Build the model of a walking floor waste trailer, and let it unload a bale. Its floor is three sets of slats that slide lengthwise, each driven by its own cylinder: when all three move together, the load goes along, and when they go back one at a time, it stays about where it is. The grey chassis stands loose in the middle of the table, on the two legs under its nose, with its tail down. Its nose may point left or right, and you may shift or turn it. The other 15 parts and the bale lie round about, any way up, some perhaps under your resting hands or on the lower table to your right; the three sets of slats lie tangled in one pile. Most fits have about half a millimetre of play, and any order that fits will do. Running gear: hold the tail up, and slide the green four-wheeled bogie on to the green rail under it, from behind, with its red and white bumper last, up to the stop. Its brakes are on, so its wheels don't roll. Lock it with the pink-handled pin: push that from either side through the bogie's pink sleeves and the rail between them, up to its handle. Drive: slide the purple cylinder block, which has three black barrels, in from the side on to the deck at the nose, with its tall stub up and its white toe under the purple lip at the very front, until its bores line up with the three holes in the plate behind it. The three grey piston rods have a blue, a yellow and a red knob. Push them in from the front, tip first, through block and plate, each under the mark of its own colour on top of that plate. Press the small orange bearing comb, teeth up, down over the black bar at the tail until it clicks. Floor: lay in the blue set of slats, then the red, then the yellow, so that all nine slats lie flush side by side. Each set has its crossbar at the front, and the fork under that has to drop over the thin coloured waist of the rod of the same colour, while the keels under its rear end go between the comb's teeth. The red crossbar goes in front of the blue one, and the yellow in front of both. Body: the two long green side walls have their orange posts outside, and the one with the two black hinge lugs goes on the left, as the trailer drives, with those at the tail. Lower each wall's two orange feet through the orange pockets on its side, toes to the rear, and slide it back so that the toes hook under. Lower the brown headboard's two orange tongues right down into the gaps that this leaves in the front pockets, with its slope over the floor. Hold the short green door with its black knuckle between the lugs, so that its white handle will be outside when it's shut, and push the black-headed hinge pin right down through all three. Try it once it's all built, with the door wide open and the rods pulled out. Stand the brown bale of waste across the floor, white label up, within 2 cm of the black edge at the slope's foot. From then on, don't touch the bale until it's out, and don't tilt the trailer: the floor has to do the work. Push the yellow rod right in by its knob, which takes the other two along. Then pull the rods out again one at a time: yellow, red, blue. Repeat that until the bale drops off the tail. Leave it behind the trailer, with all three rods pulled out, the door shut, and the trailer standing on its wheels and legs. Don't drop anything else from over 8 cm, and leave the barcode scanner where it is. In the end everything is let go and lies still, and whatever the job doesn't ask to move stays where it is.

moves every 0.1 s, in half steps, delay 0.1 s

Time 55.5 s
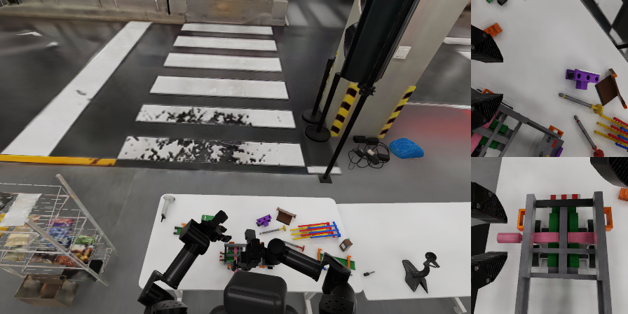C546 R515825358473596500596527499038e606750320 L500816402552579532557496418042e437761308

L473512522495462507500
L470516520495462507500
L473520522495462507500
L472538518495462505500
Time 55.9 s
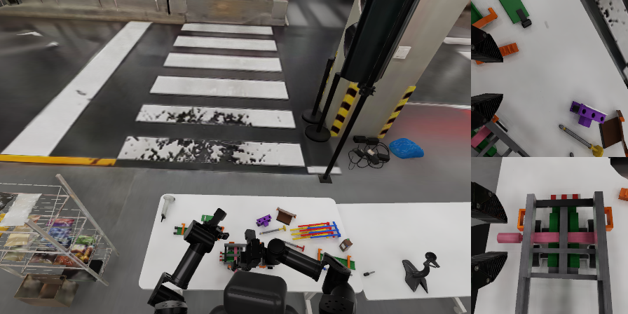C546 R515825358473596500596527499038e606750320 L494819407537583542577498436042e446764307

L476546515497466505500
L479542507494476503500e524504499
L487534506496482503500e511498505
L479528511499484504500
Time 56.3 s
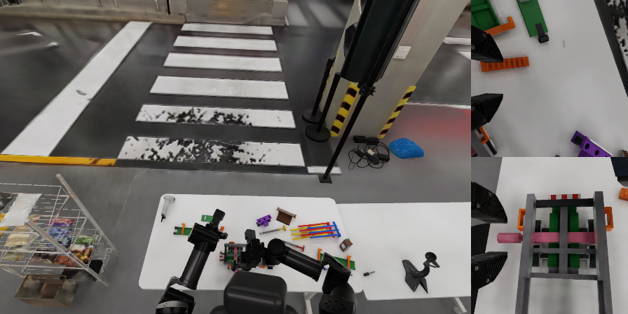C546 R515825358473596500596527499038e606750320 L490827409525585546588499453042e455766307

Re503492508 L491526505498488502500
Re503490508 L492522503498490500500
L492518503498492500500
L491516505498492502500e495496507
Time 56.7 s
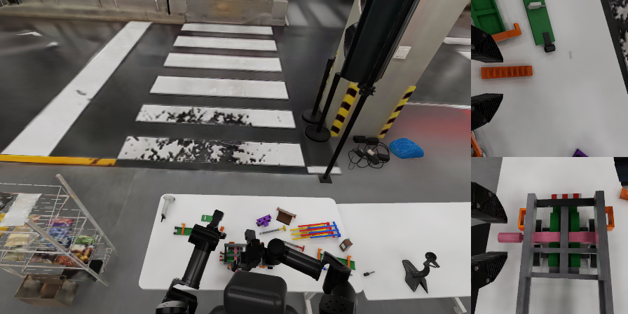C546 R515825358473596500596527499038e606749321 L488831410520586547592500461042e458766307

L495514505498494502500e491496507
L489512506500494502500
L493514505500494502500
L496510501
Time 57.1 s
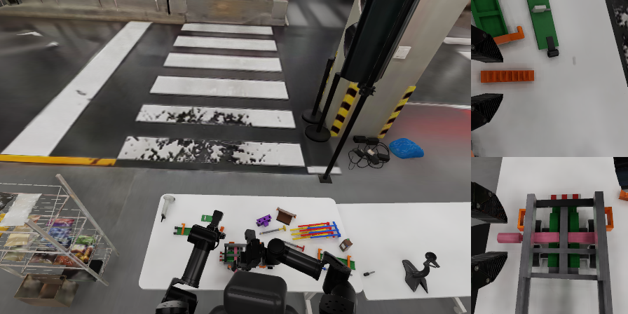C546 R515825358473596500596527499038e606749321 L487834411517586547594500465042e457766308

L498504500e489496506
Le486496504
L490498503
hold
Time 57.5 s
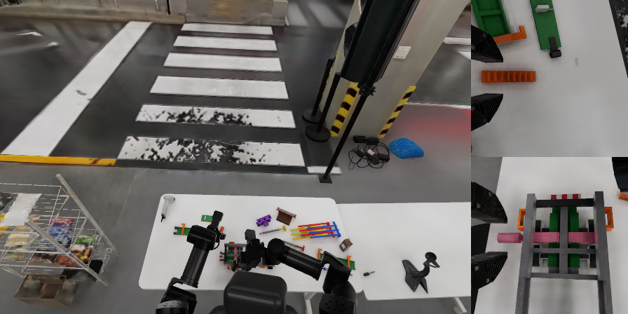C546 R515825358473596500596527499038e606748321 L487835411517587547594500466042e457766308

hold
hold
hold
hold
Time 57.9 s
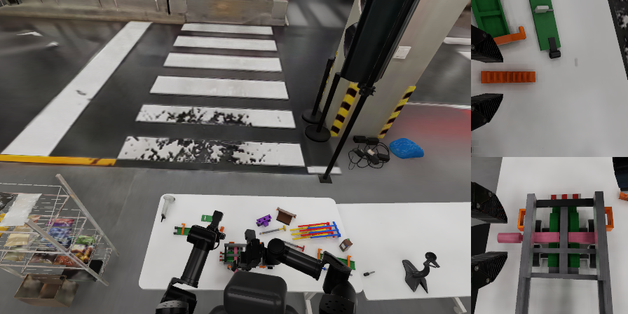C546 R515825358473596500596527499038e606748321 L487835411517587547594501466042e457766309

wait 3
L503518510
L505532520500498500500
L506536517
L508528513
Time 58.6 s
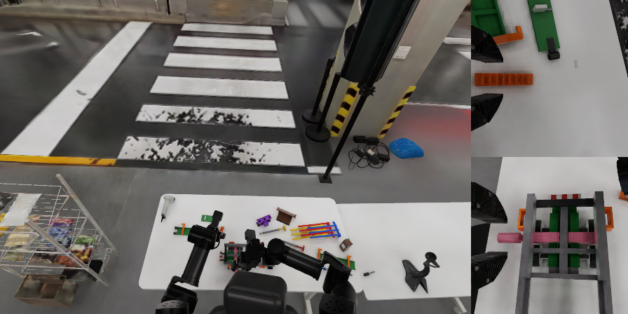C546 R515825358473596500596527499038e606748321 L487838414516586548594501467042e457765310

L505522509e488488518
L507518507e482488517
L495512507
L501510504
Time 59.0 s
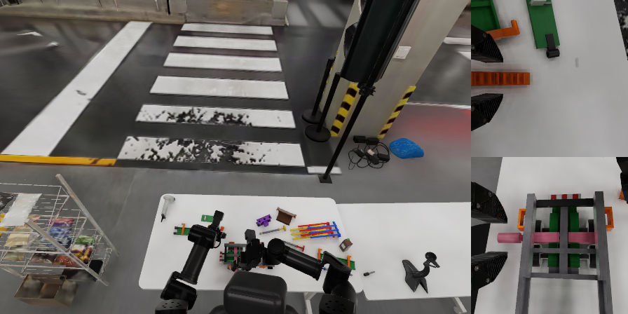C546 R515825358473596500596527499038e606748321 L488842416516586548594501467042e456763313

L503512506
L507514505
L509514505e492488515
L506510503e486488514
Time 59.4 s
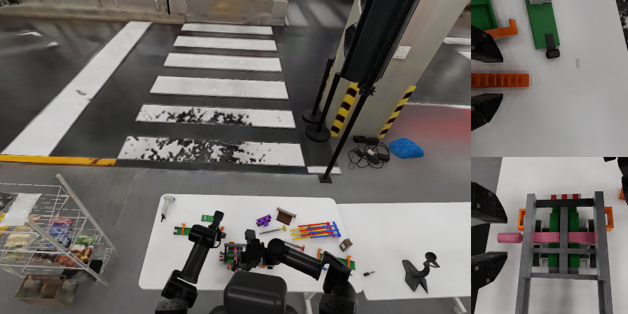C546 R515825358473596500596527499038e606748321 L488845417516586547594500467042e457762315

L492506503
hold
hold
hold
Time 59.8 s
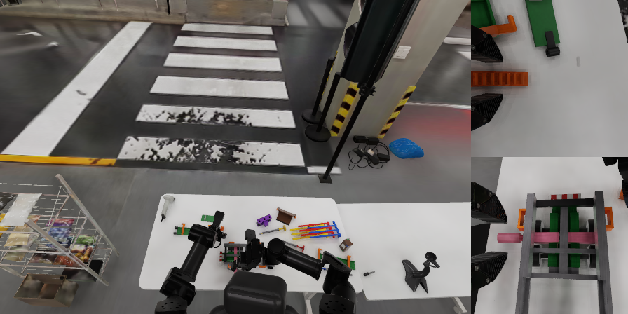C546 R515825358473596500596527499038e606748321 L488846418516587547594501467042e455760316

hold
L502500500500498498460
L502500500500498498460
L500500500500500500469
L502502500500500500482
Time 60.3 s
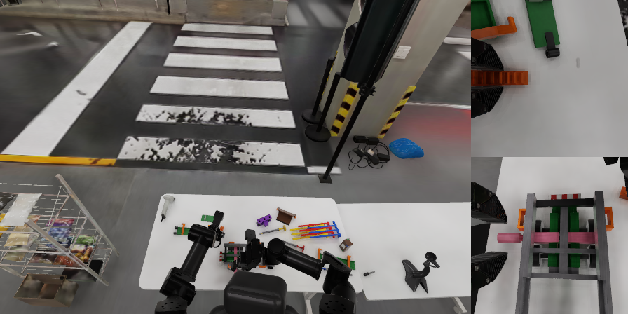C546 R515825358473596500596527499038e606748321 L488846418516586548595500467019e455760316

L502502500500500500482
L502502500500500500482
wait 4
R528488498
R556478498
